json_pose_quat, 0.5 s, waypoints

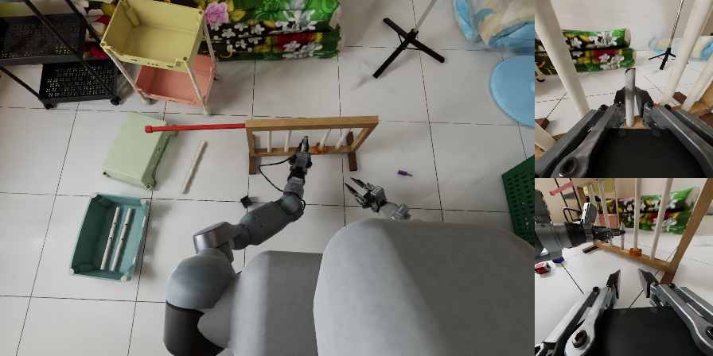R 388 -191 116, 67 66 -34, 70 -71 0, 33. L 550 -13 120, 97 -18 -14, -18 -98 0, 16. Camera 75 114 1201, 28 1 -96, 6 -100 0
{"right": {"position": [0.388, -0.191, 0.116], "rotation": [0.219, -0.756, -0.311, -0.532], "gripper": 0.033}, "left": {"position": [0.550, -0.013, 0.120], "rotation": [0.059, 0.753, -0.069, 0.651], "gripper": 0.016}}

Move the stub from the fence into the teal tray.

{"right": {"rotation": [0.220, -0.756, -0.311, -0.532], "gripper": 0.034}, "left": {"position": [0.550, -0.013, 0.145], "rotation": [0.061, 0.752, -0.067, 0.653], "gripper": 0.000}}
